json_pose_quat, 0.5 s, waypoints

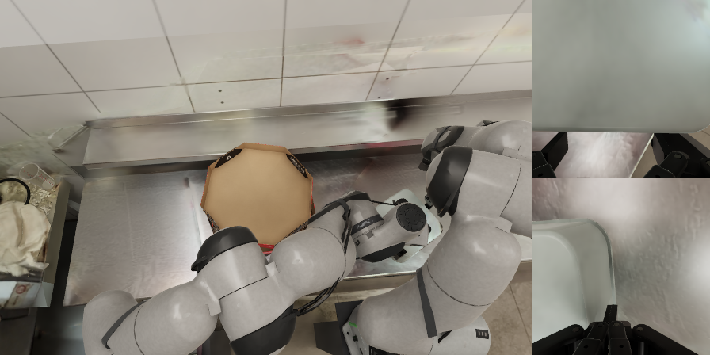R 356 -576 161, -29 19 -94, 40 -87 -30, 0. L 253 -385 163, 8 -13 -99, -88 -47 -1, 88. Camera 28 1 1213, 42 -3 -91, -8 -100 -1
{"right": {"position": [0.356, -0.576, 0.161], "rotation": [0.126, -0.959, -0.224, 0.123], "gripper": 0.000}, "left": {"position": [0.253, -0.385, 0.163], "rotation": [0.036, 0.856, -0.512, 0.066], "gripper": 0.088}}

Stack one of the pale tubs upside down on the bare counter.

{"right": {"position": [0.337, -0.551, 0.074], "rotation": [0.164, -0.953, -0.220, 0.128]}, "left": {"position": [0.274, -0.440, 0.099], "rotation": [0.063, 0.848, -0.516, 0.107]}}
